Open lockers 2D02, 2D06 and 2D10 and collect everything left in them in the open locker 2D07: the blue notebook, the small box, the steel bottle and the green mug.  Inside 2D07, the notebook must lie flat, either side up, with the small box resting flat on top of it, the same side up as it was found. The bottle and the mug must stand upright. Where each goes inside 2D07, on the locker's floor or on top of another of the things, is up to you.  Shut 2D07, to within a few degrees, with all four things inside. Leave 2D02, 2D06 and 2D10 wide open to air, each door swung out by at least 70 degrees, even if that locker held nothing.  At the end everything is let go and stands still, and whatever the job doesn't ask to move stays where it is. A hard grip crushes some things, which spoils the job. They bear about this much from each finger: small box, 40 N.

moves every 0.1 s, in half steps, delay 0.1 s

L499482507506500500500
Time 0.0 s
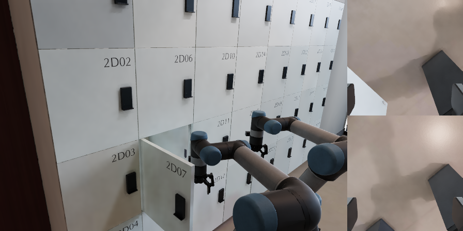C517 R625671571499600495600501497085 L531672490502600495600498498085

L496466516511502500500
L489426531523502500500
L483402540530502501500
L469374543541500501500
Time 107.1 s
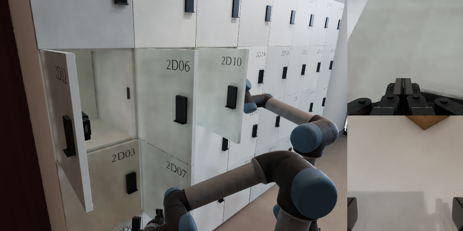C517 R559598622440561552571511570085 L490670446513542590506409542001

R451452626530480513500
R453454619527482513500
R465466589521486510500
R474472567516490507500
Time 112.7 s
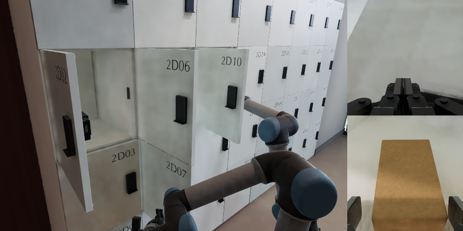C517 R530602655422548540546500589078 L490670446513542590506409542001

R500500506500500500480
R501500504500500500491
R500502503500500500484
R501500504500500500491
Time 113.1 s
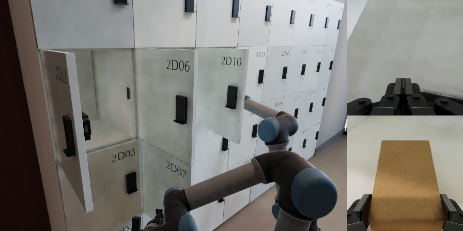C517 R530602655422548539545500589058 L490670446513542590506409542001

R501500501500500500492
hold
R501492499
R501482496
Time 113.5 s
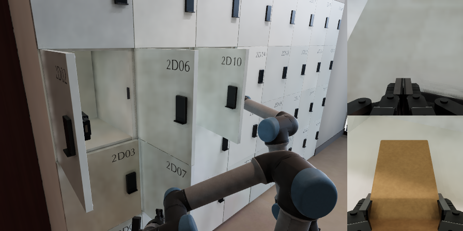C517 R531602655422548540545500589050 L490670446513542590506409542001

R501474493
R501472493
R501478493
R500484494
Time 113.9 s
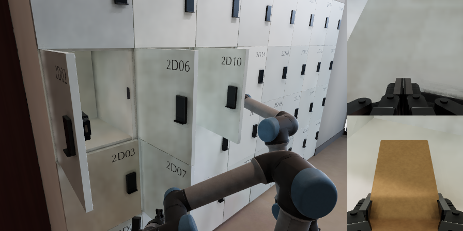C517 R531599655422549540545500589050 L490670446513542590506409542001

R500490494
R500490494
R500492494
R500492494
R500494497
R500496497
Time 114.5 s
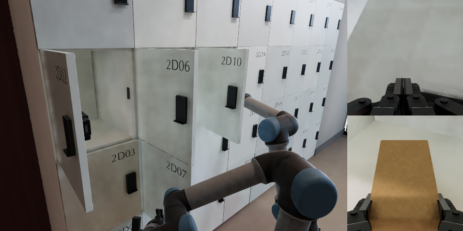C517 R531598655422548540545500589050 L490670446513542590506409542001

hold
hold
hold
hold
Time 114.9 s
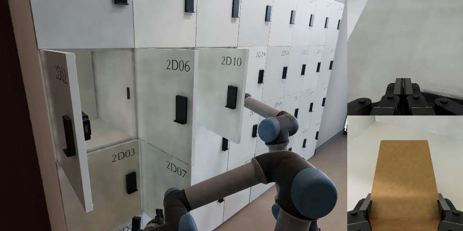C517 R531597654422548540545500589050 L490670446513542590506409542001

R510496484
R518490467
R539482432500498500500
R555478411
R570478386
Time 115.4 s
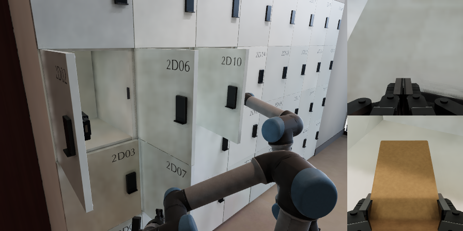C517 R535595646422548539545500589050 L490670446513542590506409542001

R574480379500498500500
R578486372
R578488372
R577494374
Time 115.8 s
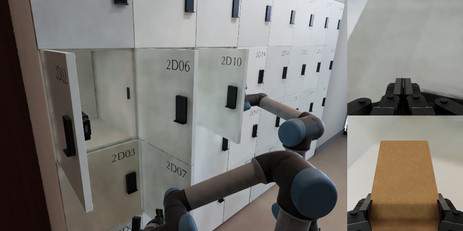C517 R548591624421548538544500590050 L490670446513542590506409542001

R577498374
R576506375
R573510375500502500500
R563518385
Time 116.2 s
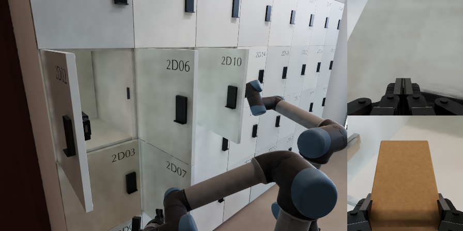C517 R562591601421548538544500590050 L490670446513542590506409542001

R557524394499504501500
R547538406
R542548415499504501500
R526568431499504499500
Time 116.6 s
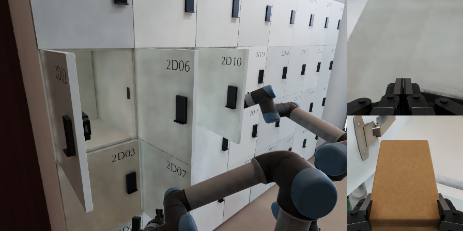C517 R572595581421548540545501589050 L490670446513542590506409542001

R517580440
R498596453500500497500
R488604460
R466618466500492497500
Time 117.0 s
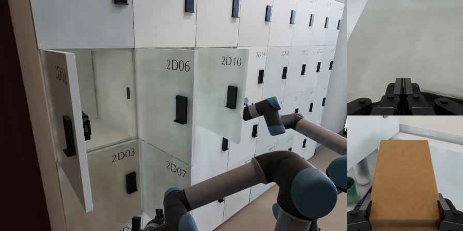C517 R574609570422548541546500589050 L490670446513542590506409542001

R452626466499490499500
R433630471499484499500
R426632472499484501500
R416630476497484500500
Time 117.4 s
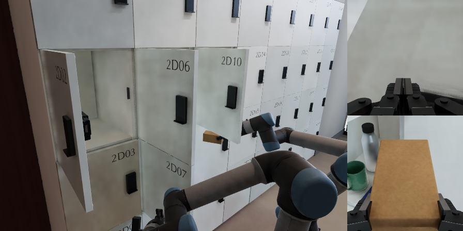C517 R565630564420548535540500592050 L490670446513542590506409542001

R414628479497488500500
R404622489499494499500
R401620495
R393614506499506499500
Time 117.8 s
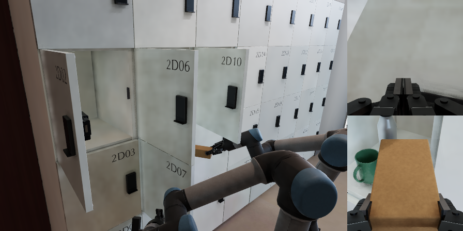C517 R549652561417548530534500594050 L490670446513542590506409542001

R390608512499512499500
R386600522499522499500
R384598526499526499500
R384594535499532499500
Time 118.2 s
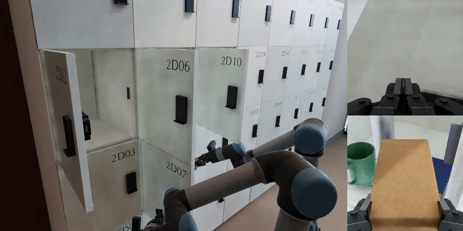C517 R529670563421549537542500591050 L490670446513542590506409542001

R383596539499536499500
R389594547500540500500
R391594553500542500500
R410588554500540500500
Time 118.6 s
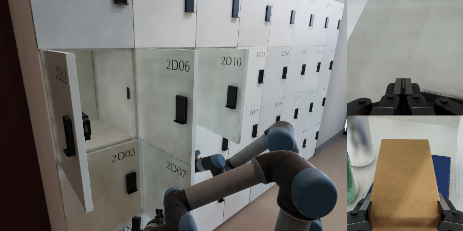C517 R509686571431549554562500579050 L490670446513542590506409542001

R421580551500536500500
R452568534500522500500
R473560519501512499500
R494544503
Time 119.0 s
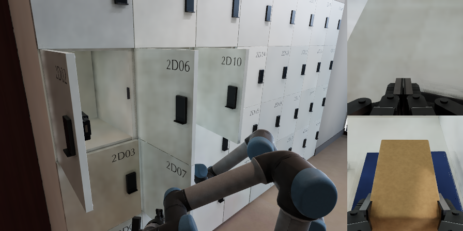C517 R496699579443548566576501565050 L490670446513542590506409542001

R496534501
R499520501
R499514501
R500508500
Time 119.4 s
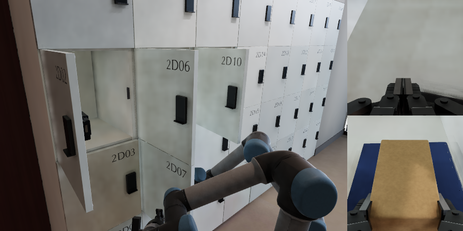C517 R496703579444548567576500564050 L490670446513542590506409542001

R500508500
R501506501
hold
hold
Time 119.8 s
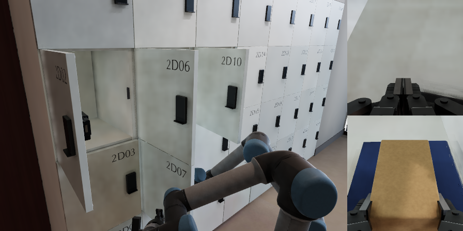C517 R496704579444548567576500564050 L490670446513542590506409542001

hold
R500502500500500500532
R500502500500500500532
R500502500500500500532
R500500500500500500520
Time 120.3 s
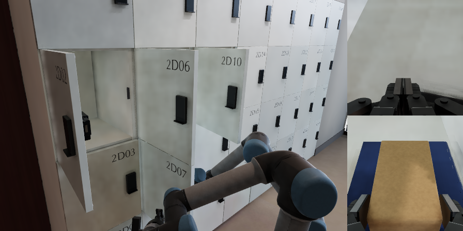C517 R496704579444548567576500564068 L490670446513542590506409542001

R506490494500500500508
R513480487
R524458473
R532444462
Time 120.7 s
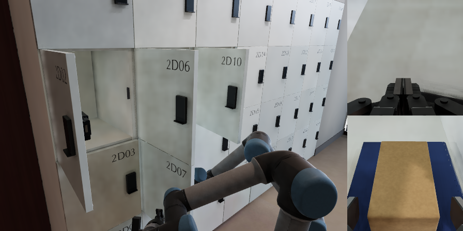C517 R497703578444549567577500564082 L490670446513542590506409542001

R556430452500488503500
R575428447500476506500
R594424444501464510500
R599424443504462510500
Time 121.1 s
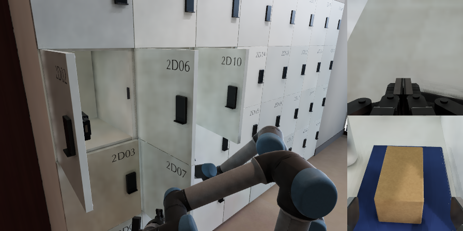C517 R507692570437548561570501571082 L490670446513542590506409542001

R606424444506460511500
R606424444509460511500
R602430448510464513500
R594434450511468511500
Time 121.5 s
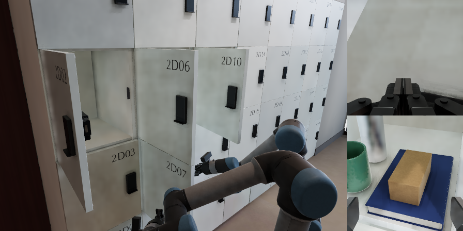C517 R526680560421541545550502586082 L490670446513542590506409542001

R570452463509478508500
R551464474507484507500
R523482489504492504500
R511490494
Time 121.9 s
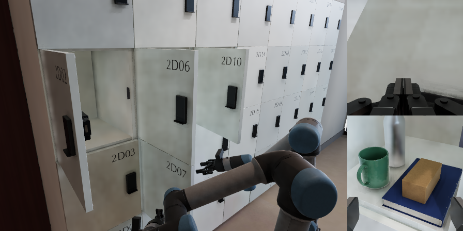C517 R538672553413535535538500593082 L490670446513542590506409542001

R501494499
R503496500
R503496500
R503496500
R500496500
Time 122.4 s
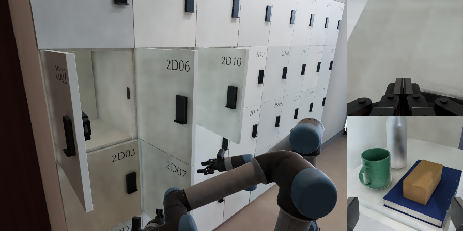C517 R538671553413534535537500593082 L490670446513542590506409542001

hold
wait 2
R516500507499500499500 L514498511
R531500517 L528498522
R565498536499502496500 L553498544
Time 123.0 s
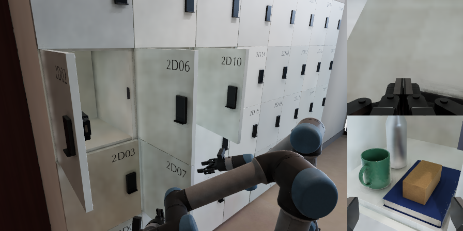C517 R540671554413535535537500593082 L491670447513542590505409542001

R587498549499504496500 L565498556
R612498560499506493500 L567498555
R619500564499506496500 L554498545
R626500569499508496500 L543498534
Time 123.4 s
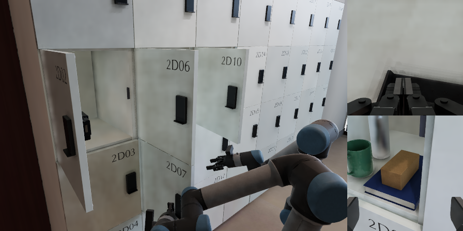C517 R556671563415538536539500592082 L502669456513543590505410542001

R625500570499512499500 L538498532
R616498567500514500500 L540500534501498501499
R606498563500514503500 L544500538
R579500548500510503500 L553500546
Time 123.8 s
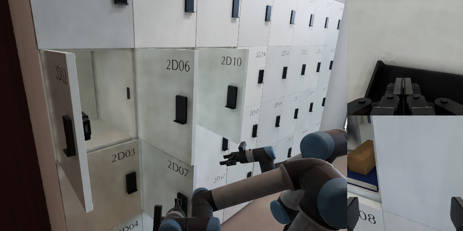C517 R578670575418538542546500589082 L509669462512542590506409542001

R558500532499508501500 L557498553500498500499
R526502514 L561500563
R511502506 L561502569499496499499
L563502579
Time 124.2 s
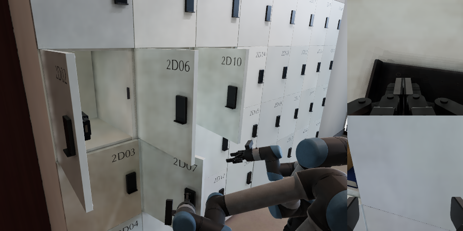C517 R587670581419538546550500587082 L519669472510542590505409542001

L561502586500496500499
L559500594
L554500599500496500499
L547500606
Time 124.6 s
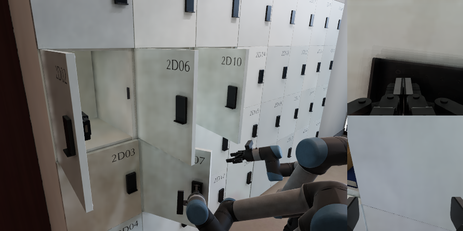C517 R587670580419538546550500587082 L529669487508543590504410542001

L540500610501496499499
L532500619501496499499
L526500624501494499499
L518500630
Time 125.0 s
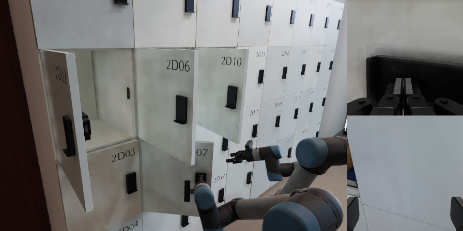C517 R587670580419538546550500587082 L536669508506542591503409542001

L509500630500496500499
L497500632
L488500632500496500499
L477498629500496500499
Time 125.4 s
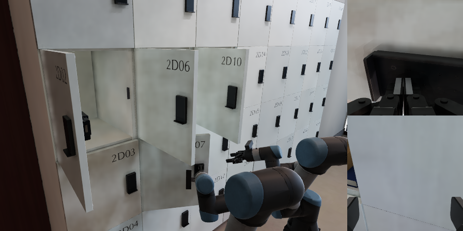C517 R587670580419538546550500587082 L537669531504542591502409542001

L471498623
L465498606500496500499
L464500594
L468500572
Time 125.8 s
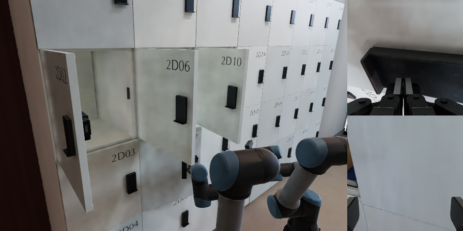C517 R587670580419538546550500587082 L532669552502543590501410543001

L472500560500498500499
L478500543
L478500534
L483500526
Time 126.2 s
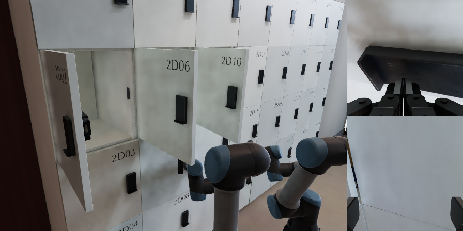C517 R587670580419538546550500587082 L527669562501543591500409543001

L486500520500498500499
L492502511
L494502506
L508500486
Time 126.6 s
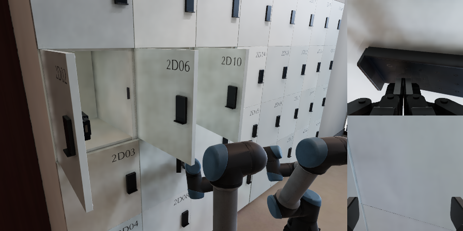C517 R587670580419538546550500587082 L525669565500543590500410543001

L518498470
L535498445
L545498432
L543498433
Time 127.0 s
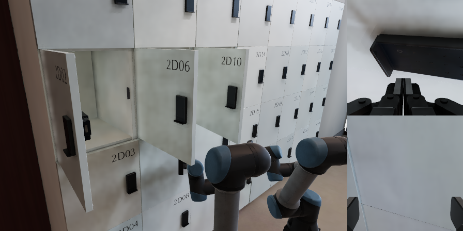C517 R587670580419538546550500587082 L528670559500543590500410543001

L534498446
L518498473
L508498489
hold
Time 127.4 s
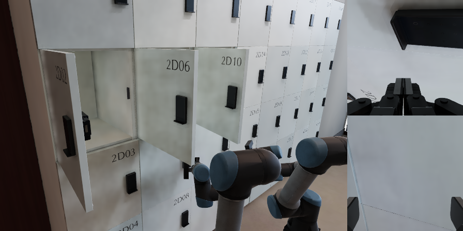C517 R587670580419538546550500587082 L534670550500543590500410543001

hold
hold
L500498500501500501540
L500498500500500500540
L500500500500500500540
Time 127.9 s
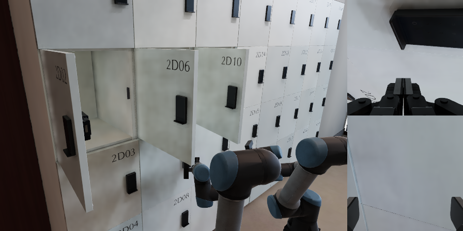C517 R587670580419538546550501587082 L534669550500542591500409542008

L500500500500500500540
L500500500500500500540
L500500500500500500540
L500502500500500500535
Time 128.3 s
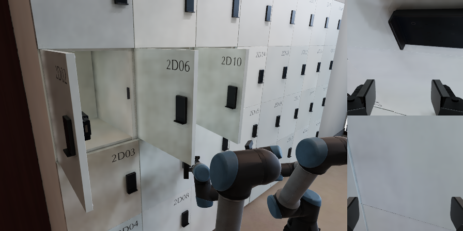C517 R587670580419538546550501587082 L534669550500542591500409542056

L500500500500500500523
L500502500500500500510
hold
hold
